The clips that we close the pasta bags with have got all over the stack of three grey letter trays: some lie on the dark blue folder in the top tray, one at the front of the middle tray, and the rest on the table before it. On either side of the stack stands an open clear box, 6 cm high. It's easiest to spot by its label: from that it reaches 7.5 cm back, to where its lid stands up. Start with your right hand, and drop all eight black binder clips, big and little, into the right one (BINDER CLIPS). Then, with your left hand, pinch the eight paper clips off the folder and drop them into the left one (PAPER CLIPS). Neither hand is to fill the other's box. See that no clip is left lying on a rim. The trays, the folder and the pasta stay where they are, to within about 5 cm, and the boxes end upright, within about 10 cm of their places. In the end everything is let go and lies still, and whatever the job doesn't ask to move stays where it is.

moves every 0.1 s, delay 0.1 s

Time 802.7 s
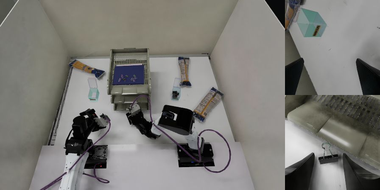C560 R480738353451532581586499552045 L425722343520546586543575450085

R498503502
R499504501
R500505501
R500505501
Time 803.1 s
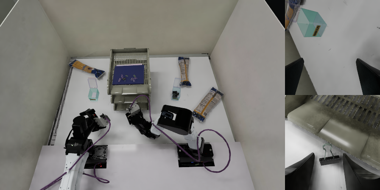C560 R479738354451531581586500552046 L425722343520546586543575450085

R501505501
R501505500499501498460
R501505500499501497460
R501505500499501497467
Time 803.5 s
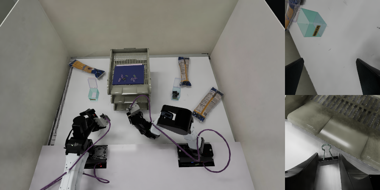C560 R479738354451531582586500551031 L425722343520546586543575450085

R501505500499501497471
R502505500499501498471
R503505499499500498471
R503505499
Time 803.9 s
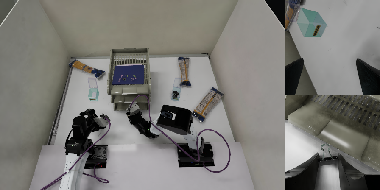C560 R479738354451531582586500551030 L425722343520546586543575450085

R503505499
R503504499
R503504499
R503504499
R503504499
R503504499
R503504499
R503504499
R503504499
R503504499
R502504499
R502503499
R502503499
R502502499
R502502499
R502503499
R502503499
R501502499
R502502499
R501502499
R502502499
R502498499500500500490
R502494499501500501490
R504485497
R506476495502500502490
R521463485502501498490
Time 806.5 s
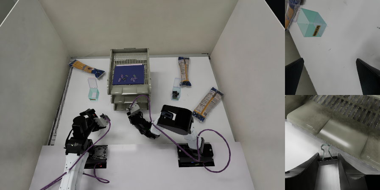C560 R481738353452533582586499551030 L425722343520546586543575450085

R533450477503501495490
R550445473504502490490
R557442474506503490490
R567451486504506488490
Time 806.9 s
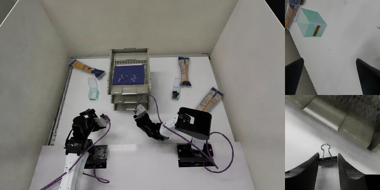C560 R497730344457542580584488552030 L425722343520546586543575450085

R577464495501508485490
R579468513492514488490
R579468527485520493490
R568463540477525501490
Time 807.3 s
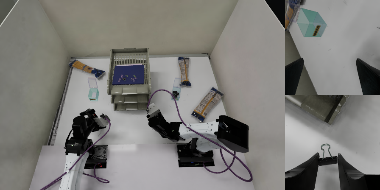C560 R520723344471551581586478545030 L425722343520546586543575450085

R549455544472526509490
R534453554470527514490
R528458560468527516490
R527479562467525515490
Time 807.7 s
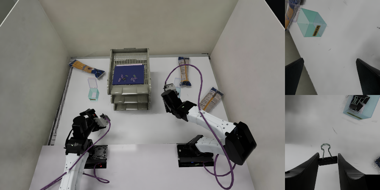C560 R545714361501578562599489512030 L425722343520546586543575450085

R526492563469523514490
R519505553475518512490
R513510547482513509490
R502507535491507507490
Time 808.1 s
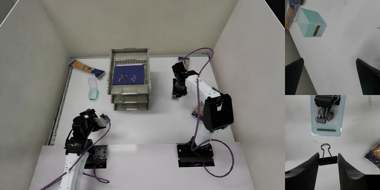C560 R558721376508596525599496487030 L425722343520546586543575450085

R497501531498504505490
R494493528505502504490
R493488529509501504490
R493485530511501503490
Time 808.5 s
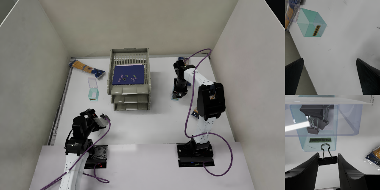C560 R558726376507599512599495484030 L425722343520546586543575450085

R493483531513500503490
R493482532514500503490
R493481532514500503490
R493481532514500503490
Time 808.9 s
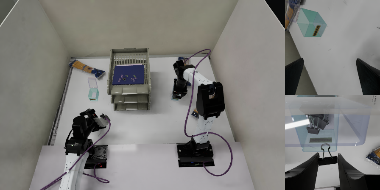C560 R558727376506599511599495484030 L425722343520546586543575450085

R493481532514500502490
R494484528513500502490
R496489521510500502490
R497493514507500501490
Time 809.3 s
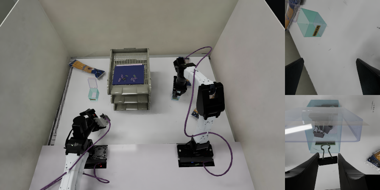C560 R557724381505598517599498484030 L425722343520546586543575450085

R498494509505500501490
R498494506504500501490
R500496502
R500496500
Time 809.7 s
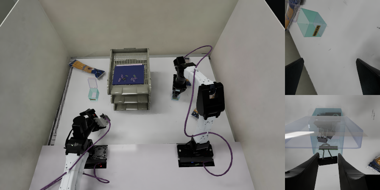C560 R557723384504598521599499484030 L425722343520546586543575450085

R500497499
R500497498
R500498498
R501500498
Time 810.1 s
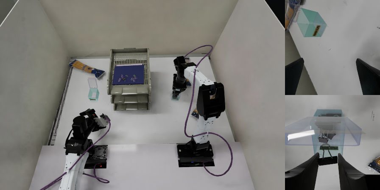C560 R557722384504597523599500484030 L425722343520546586543575450085

R501502497
R501502497
R500502497
R500502497
R500502497
R501502498498500499514
R501502498498500499511
R501502498499500499511
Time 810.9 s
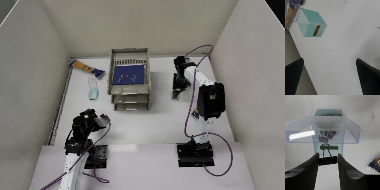C560 R557722384504597523599500484035 L425722343520546586543575450085

R500502498
R500502498
R501502498
R500492495501499500500
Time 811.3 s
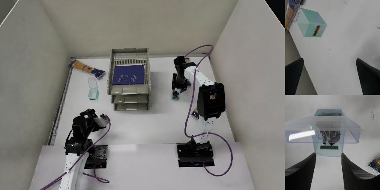C560 R557722384504597523599500484041 L425722343520546586543575450085

R499481491504498500500
R490457487511494500480
R481435484518490500480
R465420487523485499486
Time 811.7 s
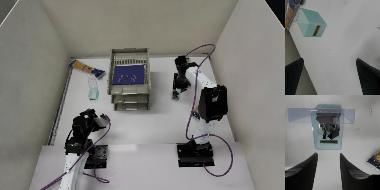C560 R555712382502595531599503486021 L425722343520546586543575450085

R456418490525483499500
R449425496524482498500
R445427503524482499500
R440429506524483500500
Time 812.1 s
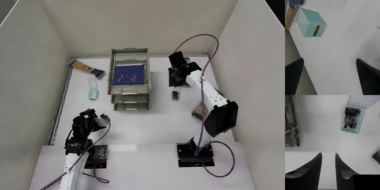C560 R541691378493586550600506504021 L425722343520546586543575450085

R436430506524483501500
R431434506523485502500
R426441507522486503500
R419457509519489503500
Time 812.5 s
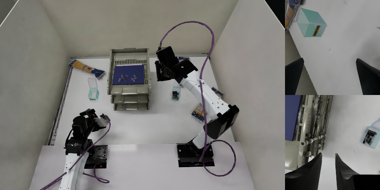C560 R517666377476569568596508526021 L425722343520546586543575450085

R414470510517491503500
R409486512515493504500
R406496513514495506500
R419515514510499504500
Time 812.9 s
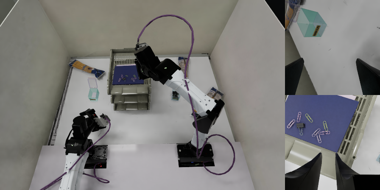C560 R494662376467562571592506538021 L425722343520546586543575450085

R432529514507501502500
R456530514505503501500
R472523514504504501500
R484512512505504502500
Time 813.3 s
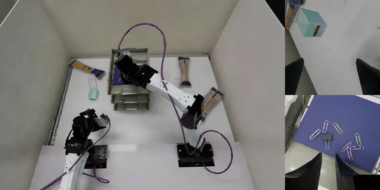C560 R476673377466562571591503541021 L425722343520546586543575450085

R488511510504504501500
R489512508503503501500
R489509507503502501500
R489509506503501501500
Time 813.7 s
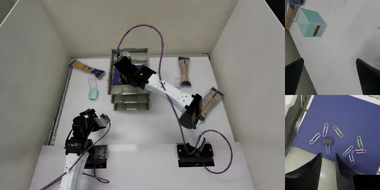C560 R475674378468561572592503539021 L425722343520546586543575450085

R489507506503501500500
R490506505503501500500
R490505505503501501500
R491504505503501501500
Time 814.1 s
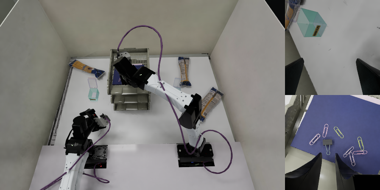C560 R474675379468561573592502538021 L425722343520546586543575450085

R493503504
R497503503
R499503501
R501502500
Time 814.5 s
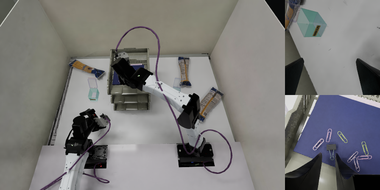C560 R472676380468559574593503538021 L425722343520546586543575450085

hold
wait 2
R499502505499498498507
R497503511498496497507
R496508514497495496506
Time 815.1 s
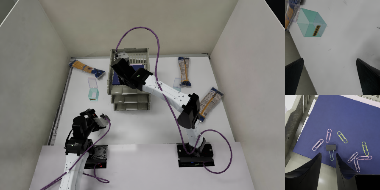C560 R472677381468559574593502538027 L425722343520546586543575450085

R497510513497494496500
R502508508497495496500
R503502504498496497500
R502502502498497498500
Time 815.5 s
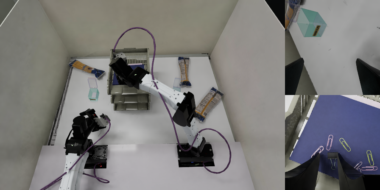C560 R470681383468561572592500540028 L425722343520546586543575450085

R503503502498497498500
R503504502498497498500
R503506501498497498500
R503506501498497498500
R503506501498498498500
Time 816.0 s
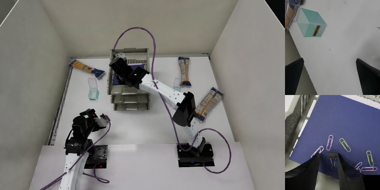C560 R470681384468561572591499541028 L425722343520546586543575450085

R503506501497498498500
R503506501497498498500
R503506501497498498471
R503506501497498498471
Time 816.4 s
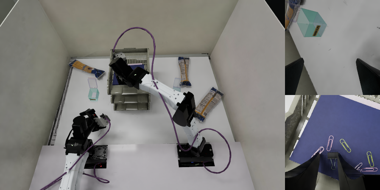C560 R470681384468561573591499541023 L425722343520546586543575450085

R503505500497498498483
R502505498498498498500
R502505499498498498500
R502505499
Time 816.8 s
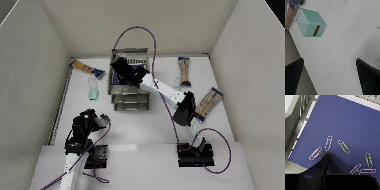C560 R470681384467561572591500542000 L425722343520546586543575450085

R503500499
R503496499
R502496499
R502497498
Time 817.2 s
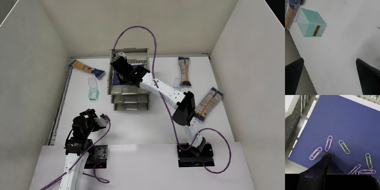C560 R470681384467563570590500543000 L425722343520546586543575450085

R502497498
R502497498
R502496498
R502497498
R502497498
R502497499
R502497499
R502497499
R502497499
R502497500
R503497500
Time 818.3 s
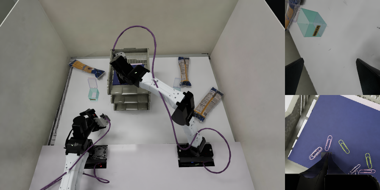C560 R470681384467563570590499543000 L425722343520546586543575450085

R502497500
R501497500
R501497500
R502491498502501502500
R502486497503501503500
R502485492503501504521
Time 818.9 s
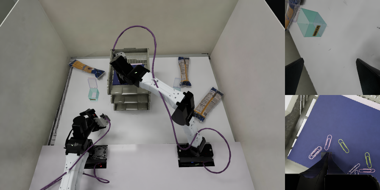C560 R471681384468564570590499543000 L425722343520546586543575450085

R501484489504500505521
R499485489504500506518
R494485490504500507500
R490485495504500508500
